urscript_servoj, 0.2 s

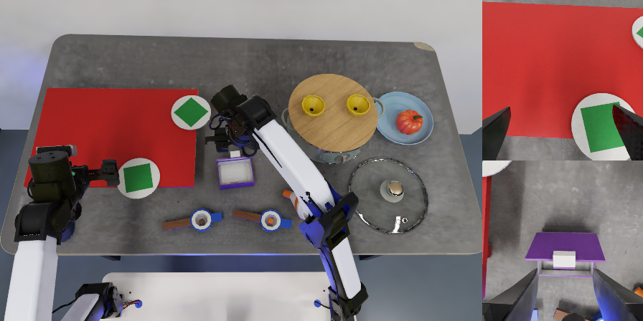R joints 39 126 135 -84 4 31, 379 -21 181, 19 8 -98, 12 -99 -6, 46. L joints 3 58 61 -46 0 -1, 299 319 243, 70 5 -71, 7 -100 1, 87. Camera -1 -3 993, 38 -3 -92, -1 -100 3
servoj([0.6769, 2.2039, 2.3582, -1.4721, 0.0617, 0.5372]) # right
rq_move(123) # right
servoj([0.0525, 1.0155, 1.0622, -0.7997, -0.0062, -0.0176]) # left
rq_move(3) # left

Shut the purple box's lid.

servoj([0.6781, 2.2088, 2.3580, -1.4745, 0.0624, 0.5384]) # right
rq_move(0) # left
